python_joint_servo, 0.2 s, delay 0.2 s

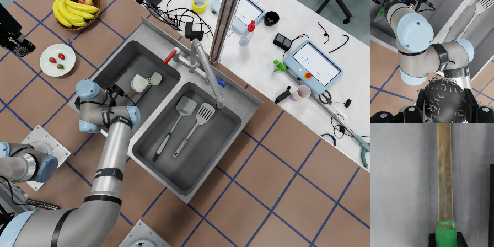R joints 132 -48 79 -121 -90 39, 445 210 27, 0 0 -100, 6 -100 0, 22. L joints -68 -87 -62 -133 61 -14, 437 264 551, 3 -53 -85, 63 -65 42, 40. Camera 492 -229 976, 13 12 -98, 64 -77 -1
right.servo_j([2.305, -0.845, 1.371, -2.105, -1.571, 0.685])
right.gripper.move(0.022)
left.servo_j([-1.186, -1.523, -1.087, -2.319, 1.058, -0.247])
left.gripper.move(0.040)

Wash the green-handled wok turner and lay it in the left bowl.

right.servo_j([2.307, -0.844, 1.371, -2.106, -1.576, 0.681])
right.gripper.move(0.004)
left.gripper.move(0.000)
